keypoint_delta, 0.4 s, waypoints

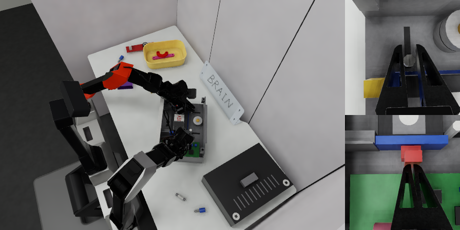R 24 1043 485, 4 71 70, 100 0 -7, 0. L 91 1068 663, 73 68 -6, -8 0 -100, 12. Camera 1157, 0 86 51, 100 0 0

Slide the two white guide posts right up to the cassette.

R500500500500500500500500500 L497491500498501482500501518
